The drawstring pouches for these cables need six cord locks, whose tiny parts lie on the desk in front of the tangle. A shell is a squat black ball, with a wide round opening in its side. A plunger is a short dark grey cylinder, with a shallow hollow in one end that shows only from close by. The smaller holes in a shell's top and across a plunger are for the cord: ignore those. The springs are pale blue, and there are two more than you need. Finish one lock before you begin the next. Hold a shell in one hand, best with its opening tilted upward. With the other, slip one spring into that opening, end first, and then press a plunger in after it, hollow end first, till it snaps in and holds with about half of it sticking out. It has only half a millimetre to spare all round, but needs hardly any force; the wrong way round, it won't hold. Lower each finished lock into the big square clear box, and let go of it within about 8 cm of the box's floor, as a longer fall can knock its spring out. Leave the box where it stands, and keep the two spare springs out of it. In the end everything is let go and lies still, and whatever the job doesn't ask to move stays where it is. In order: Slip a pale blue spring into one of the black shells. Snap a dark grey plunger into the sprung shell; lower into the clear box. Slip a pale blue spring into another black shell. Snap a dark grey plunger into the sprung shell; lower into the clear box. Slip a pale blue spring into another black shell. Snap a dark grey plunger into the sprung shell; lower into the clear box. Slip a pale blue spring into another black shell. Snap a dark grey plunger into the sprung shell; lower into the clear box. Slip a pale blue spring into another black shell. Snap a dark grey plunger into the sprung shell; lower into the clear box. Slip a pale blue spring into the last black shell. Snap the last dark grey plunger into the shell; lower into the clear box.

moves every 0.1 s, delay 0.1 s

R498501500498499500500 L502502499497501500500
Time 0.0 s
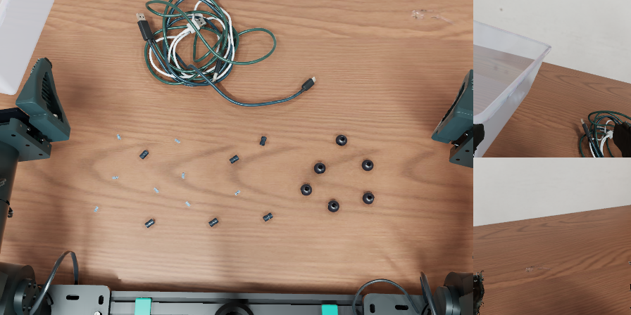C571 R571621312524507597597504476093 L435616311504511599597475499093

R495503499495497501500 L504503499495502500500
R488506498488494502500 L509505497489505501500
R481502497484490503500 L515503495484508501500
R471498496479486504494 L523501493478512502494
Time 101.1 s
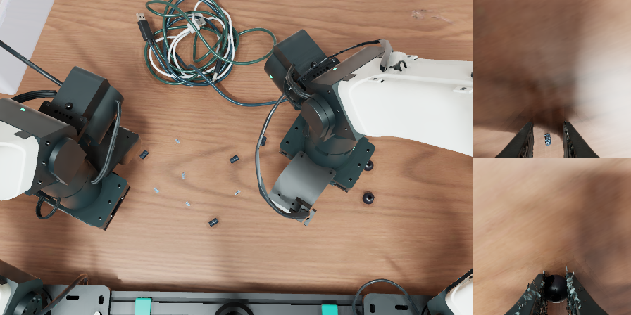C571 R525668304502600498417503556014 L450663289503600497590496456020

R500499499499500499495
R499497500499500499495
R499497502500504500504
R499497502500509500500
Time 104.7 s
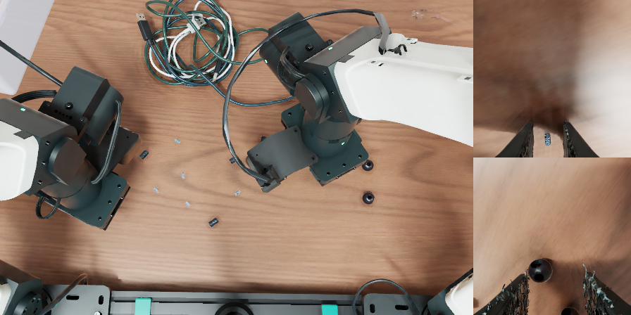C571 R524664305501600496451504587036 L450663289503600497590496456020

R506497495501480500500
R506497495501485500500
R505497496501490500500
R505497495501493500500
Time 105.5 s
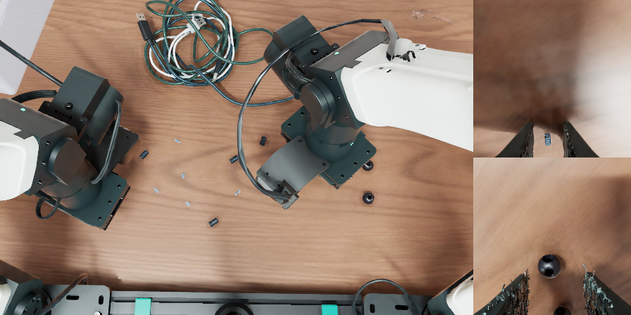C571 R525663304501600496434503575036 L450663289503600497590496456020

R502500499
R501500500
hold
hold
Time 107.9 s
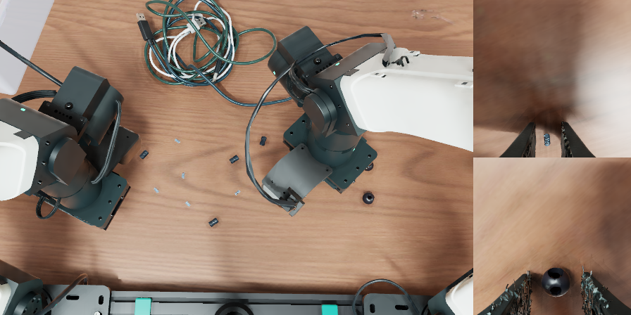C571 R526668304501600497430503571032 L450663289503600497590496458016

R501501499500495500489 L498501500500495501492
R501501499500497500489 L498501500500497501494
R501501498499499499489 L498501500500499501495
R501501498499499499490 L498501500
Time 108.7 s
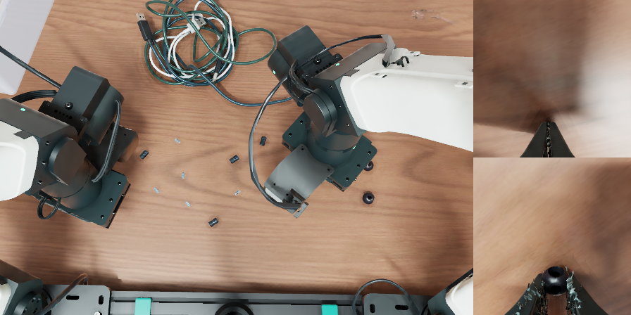C571 R526668304501600498426503567014 L450663289503600497592496462002

R490475511503517512500 L515469519508495486500
R483468516505527520500 L529456533515493474500
R478465516504534526500 L539450538517492465500
R475465515502538532500 L545447536518495458500
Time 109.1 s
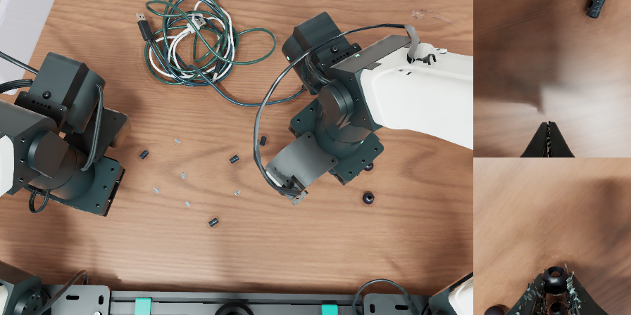C571 R526663307492600502438494578014 L451656293515599505594487468002

R475467513499540535500 L549445535519498454500
R476470508494539537500 L551442532519502452500
R476470506491537539500 L551442526518506451500
R476469505489535541500 L549445518516512453500
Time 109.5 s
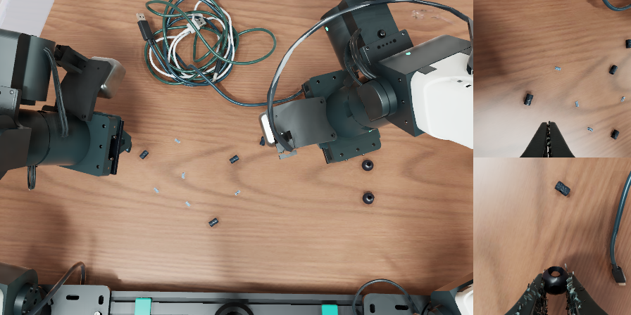C571 R521655314465592516477475594014 L462642306554579529583456466002

R476467504487533543500 L546448511514516455500
R476466503483530545500 L543452505512520461500
R476465502480526546500 L538458500508522466500
R477463501476522548500 L534463496507523472500
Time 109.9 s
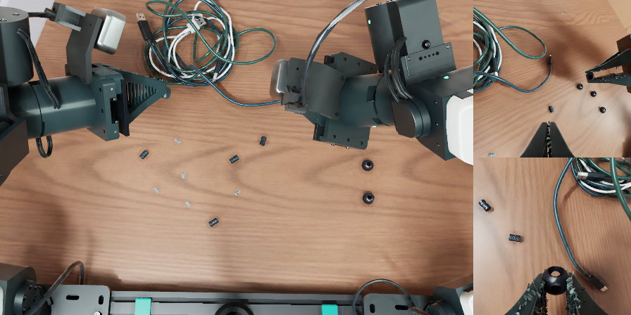C571 R516647319438573530520478595014 L473627315584542535555437445002

R477462499474517549500 L531467495506523476500
R478461496471511549500 L528472492505522481500
R479463492468505547500 L527477491503522484500
R480470488465498542500 L525479491503520488500
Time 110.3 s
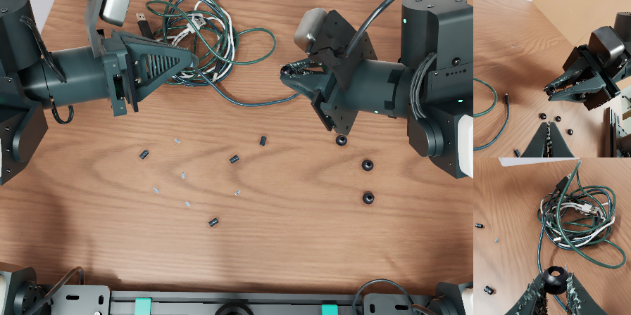C571 R510636324417540538543502590014 L481618319596516524528437428002

R482475486464493537500 L523481493503519491500
R484479484465490530500 L522481495504516493500
R486483484467487524500 L521480498506514494500
R486486482471486518500 L518485497504511496500
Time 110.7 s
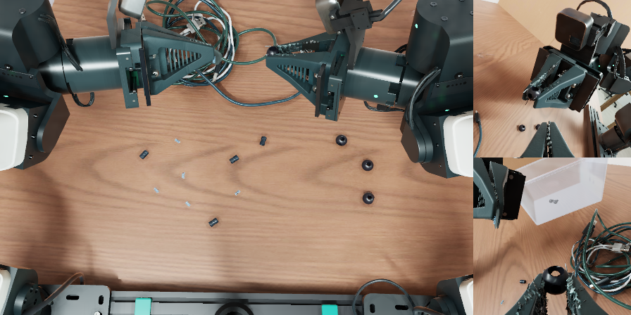C571 R504627323406513530533535588014 L487616318599506510512438423002

R486489482474485514500 L515489497503508497500
R483493477480485509500 L510490497503506498500
R480497473485485506500 L507490498503505499500
R477494475491486503500 L505490499503504499500
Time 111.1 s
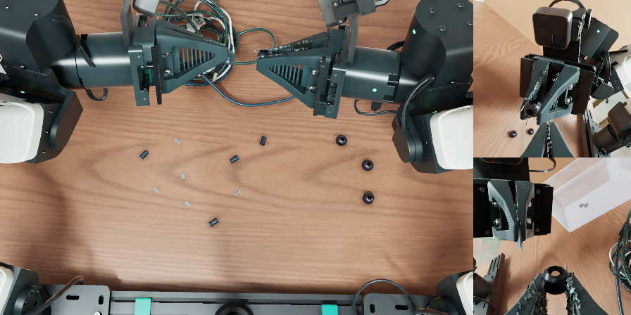C571 R501625319402504518517554582014 L490615318600504506507438422002

R477494478493487502500 L505489499504504499500
R482492487495491501500 L505489499504504499500
R487489495497493501500 L505489499504504499500
R492489499498496501500 L504491499503504499500
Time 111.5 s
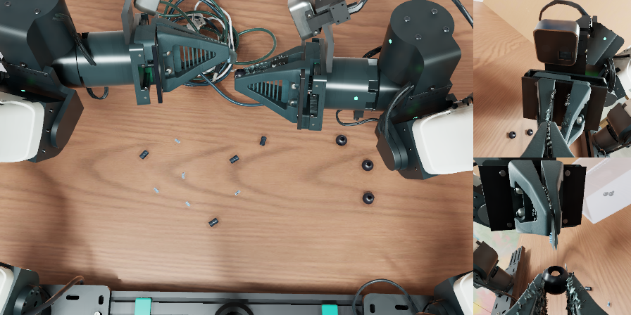C571 R495625314400504508509560580014 L490614318600503505506438421002

R493487500501496502500 L502495498502503500500
R494488499501496502500 L501498498
R494488499501496502500
R494488499501496502500 L500497500
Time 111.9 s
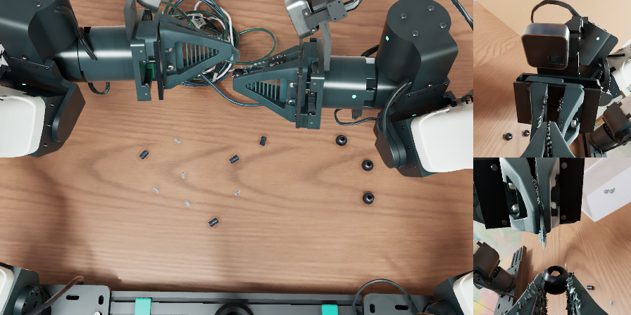C571 R495625314400504508509561579014 L491613318600503502504439421002

R494488499501496502500 L500498500
R495490499501497501500
R497494499
R499495499
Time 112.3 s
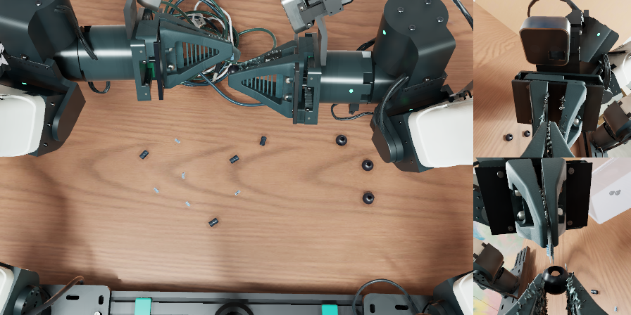C571 R493623314400503505506561579014 L491613318600503501503440420002

R500495499
R500496500
hold
hold
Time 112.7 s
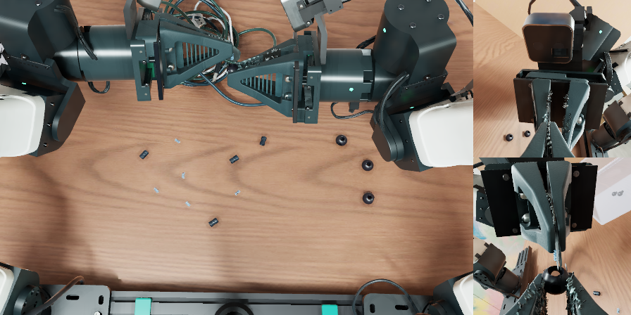C571 R493622314400502504505561579014 L491613318600503501503440420002

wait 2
L500501500
L500502499
L500503498
L500504497
L500506496
L500508495
L499509496
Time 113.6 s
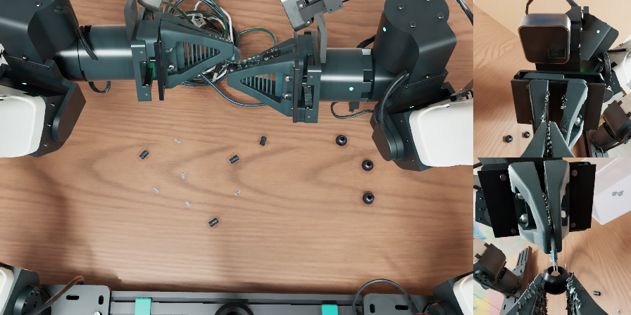C571 R493622314400503504505561579014 L491612317600503501502441419002

L499510496
L499509497497499500500
L498509497497499500500
L498510498496499501500
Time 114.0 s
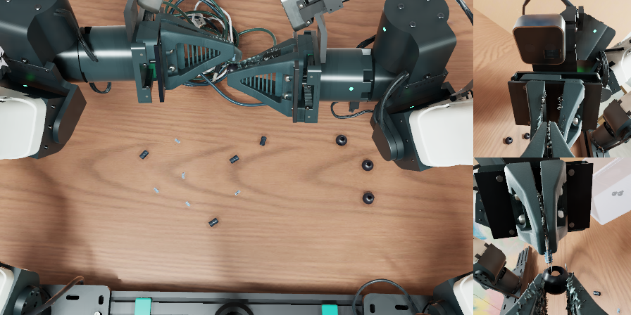C571 R493622314400503504505561579014 L491612317600502501502443418002

L498512498495499501500
L499509499496499501500
L499507500497499500500
L499505501
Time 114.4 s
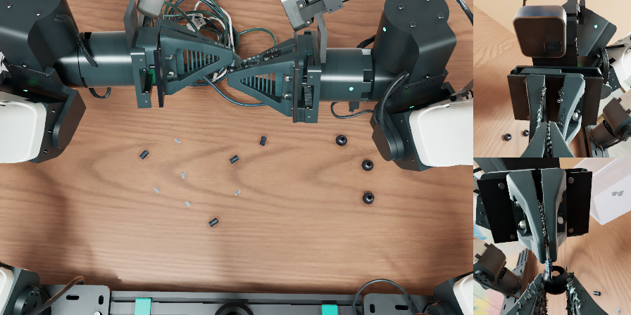C571 R493622314400503504505561579014 L491613316600502501502442419002

L500504501
L500503501
L500502500
hold
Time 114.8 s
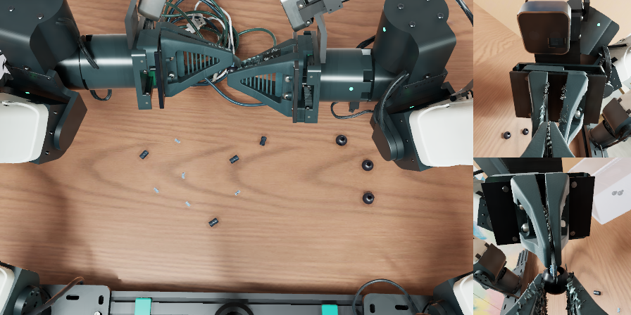C571 R493622314400503504505561579014 L491615316600503501502440420002

hold
hold
L500499500500499500517
L500500501500499500517
L500499501501500500510
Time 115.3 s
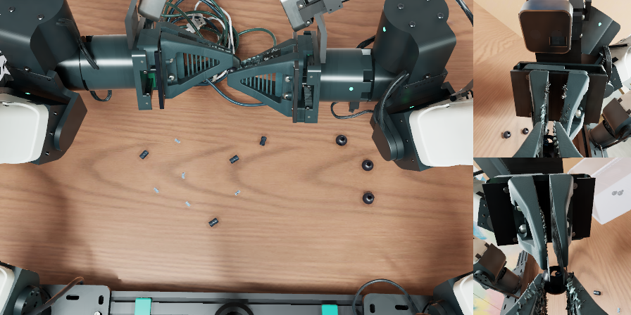C571 R493622314400503504505561579014 L491615316600503501503439420013

hold
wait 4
L500497502
L500495504
L496492506
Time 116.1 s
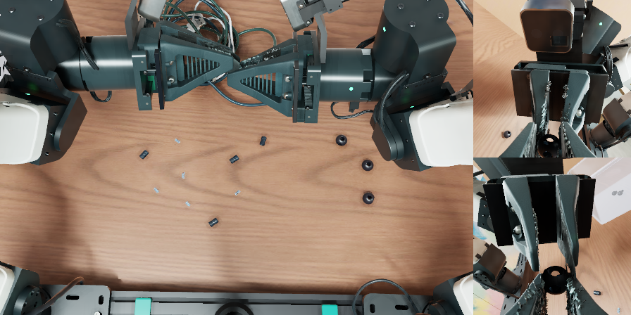C571 R493622314400503504505561579014 L491615316600503501503439421018

L492489507
L483485506
L475481505504501500500
L476484501504500500500
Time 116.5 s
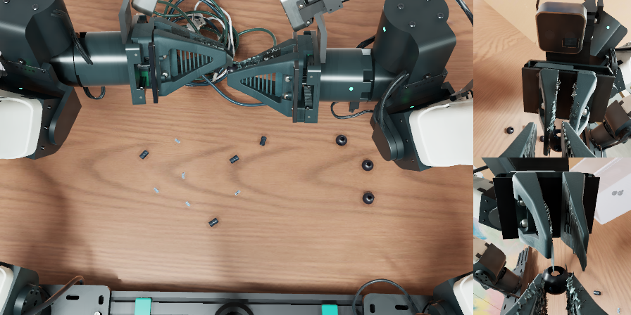C571 R493622314400503504505561579014 L488616318600504503505435424018

L480487498505499501500
L484498497501495504508
L485506498499491507508
L485512499499488513500
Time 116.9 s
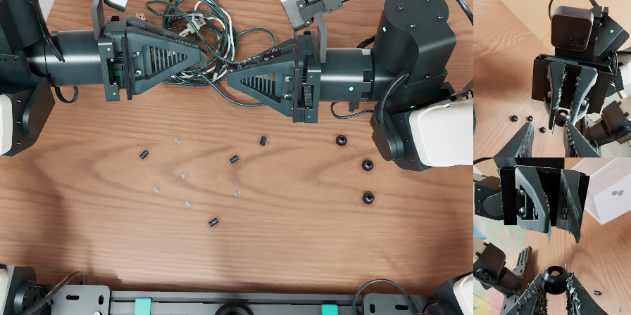C571 R493622314400503504505561579014 L482616318599508507511430429024

L484520501497485517500
L482524504499486524500
L481526506500486529500
L480527507502490536500
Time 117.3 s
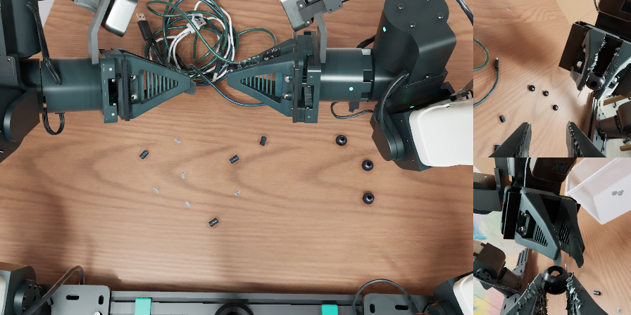C571 R493622314400503504505561579014 L478625314594530516534423446026

L479528507502493541500
L479530506501499545500
L476532505500502547500
L475534505499506546500
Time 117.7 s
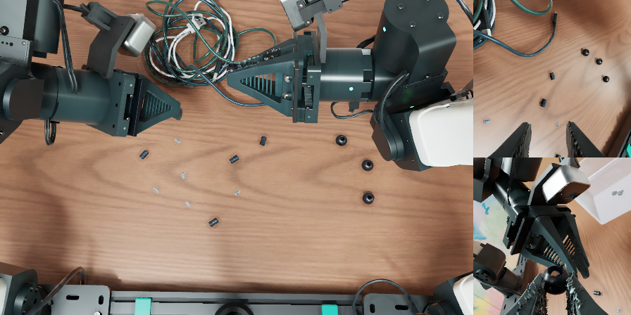C571 R493622314400503504505561579014 L474635311573567514565439455026

L473535503498509546500
L474532502498511542500
L475529503498512538500
L478525503499511532500
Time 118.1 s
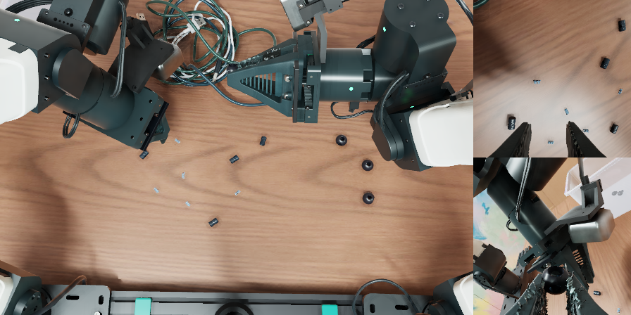C571 R493622314400503504505561579014 L469647309536593501580469449026

L481523503499511528500
L485521504499509521500
L488520504499508517500
L491514505501505511500
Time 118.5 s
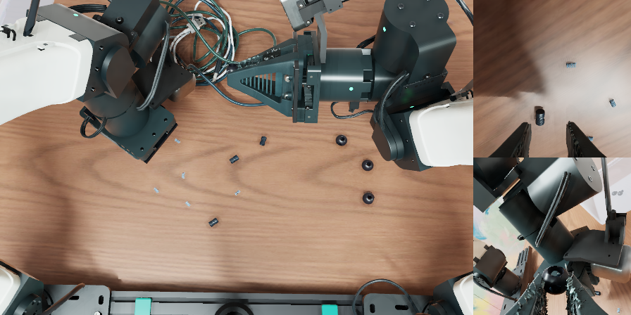C571 R493622314400503504505561579014 L466656308510599494580488441026

L496509505502504506500
L499503506503502503500
L499502503
L499501501
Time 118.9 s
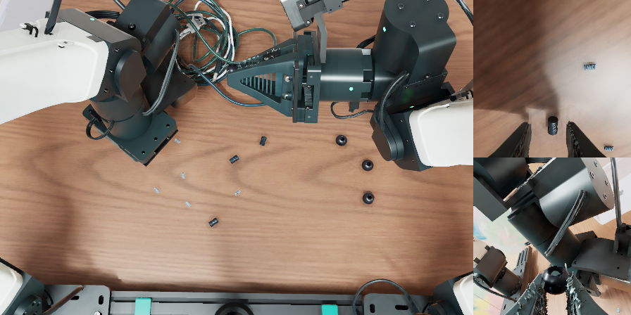C571 R493622314400503504505561579014 L465659309504600495578494438026

hold
hold
hold
L502504501
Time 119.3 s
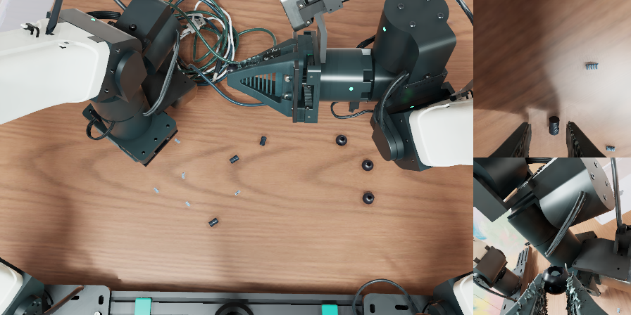C571 R493622314400503504505561579014 L464659309503600495578495438026

L503506501
L504507500
L502505499
L501505499
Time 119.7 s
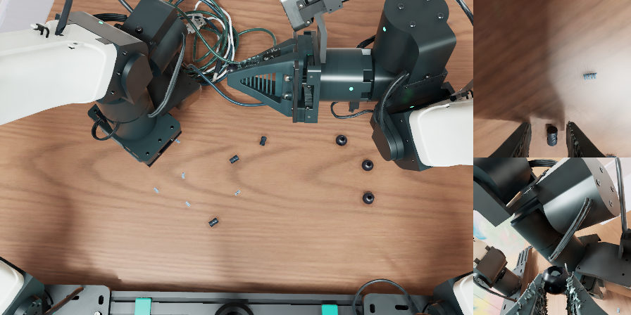C571 R493622314400503504505561579014 L466660309503600496577495437026

L499506499
L499507498
L498507497
L497506495
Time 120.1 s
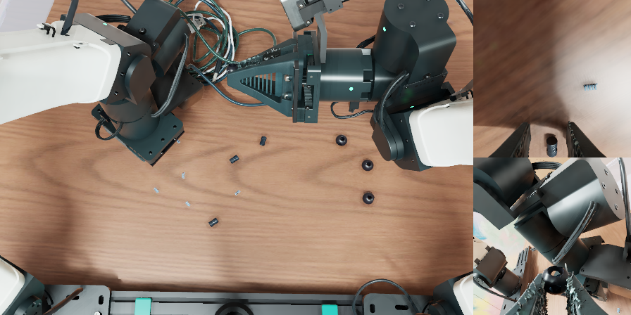C571 R493622314400503504505561579014 L466662310503600497577496437026

L497505494
L497504494
L497503495
L497503495
L497503495
L498503495
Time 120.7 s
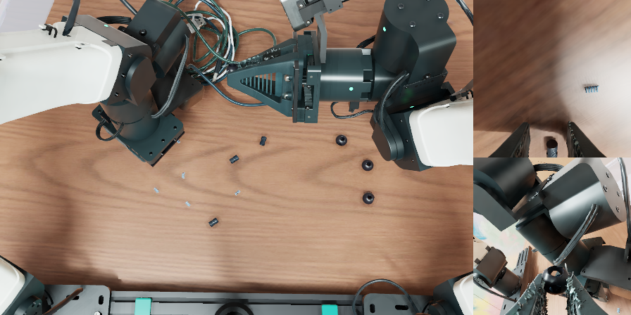C571 R493622314400503504505561579014 L466662310503600496577496437026

L498502497
L499501498
L499501498
L499501498
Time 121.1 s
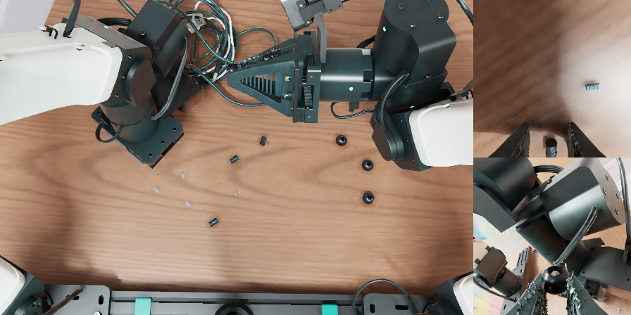C571 R493622314400503504505561579014 L466663310503600496578496437026

L499501498
L499501498
L499501498
L499501498
L499501498
L499501498
L499501498
L501498503499500501505
L503495508499500501505
L504490510
